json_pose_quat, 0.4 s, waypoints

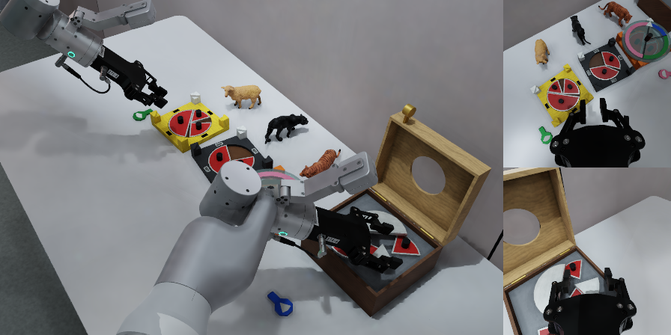R 634 -261 95, 75 -51 -42, -57 -82 0, 55. L 504 202 142, 62 -34 -71, -49 -87 0, 22. Camera 203 -529 717, 41 58 -70, 82 -57 0
{"right": {"position": [0.634, -0.261, 0.095], "rotation": [0.159, 0.804, -0.252, 0.515], "gripper": 0.055}, "left": {"position": [0.504, 0.202, 0.142], "rotation": [0.096, 0.894, -0.233, 0.371], "gripper": 0.022}}

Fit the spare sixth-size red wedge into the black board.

{"right": {"position": [0.633, -0.259, 0.071], "rotation": [0.157, 0.805, -0.250, 0.514], "gripper": 0.056}, "left": {"position": [0.504, 0.203, 0.142]}}
